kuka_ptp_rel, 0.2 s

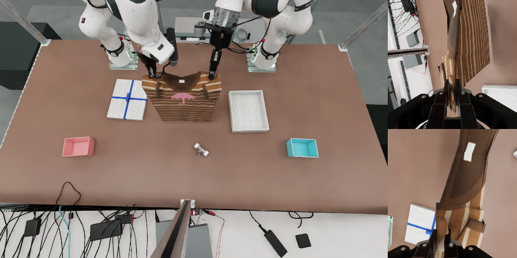R joints 78 20 -48 -70 13 75 -67, 439 -143 457, -12 -11 -99, 97 17 -14, 14. L joints -28 -12 -18 -117 16 134 46, 450 96 460, 52 -16 -84, -83 16 -54, 13. Camera 872 33 1034, -31 -1 -95, -2 100 0

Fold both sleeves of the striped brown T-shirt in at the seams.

R: PTP_REL {A1 -0.09, A2 -0.13, A3 0.19, A4 -0.19, A5 -0.13, A6 0.11, A7 0.01}
R: GRIP(0.4)
L: GRIP(0.0)
